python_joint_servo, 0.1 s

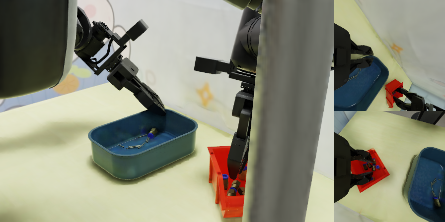R joints -59 -44 85 -102 13 35 82, 357 -184 47, -24 -1 -97, 89 39 -23, 35. L joints 6 20 -11 -120 -7 55 -42, 416 117 59, 46 -55 -70, -71 -70 8, 6. Camera -210 -628 498, 60 69 -41, 76 -65 0
right.servo_j([-1.022, -0.761, 1.487, -1.772, 0.220, 0.611, 1.426])
right.gripper.move(0.035)
left.servo_j([0.110, 0.355, -0.188, -2.089, -0.127, 0.958, -0.737])
left.gripper.move(0.006)

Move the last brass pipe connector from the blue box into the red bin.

right.servo_j([-1.079, -0.793, 1.423, -1.884, 0.183, 0.717, 1.491])
left.gripper.move(0.001)
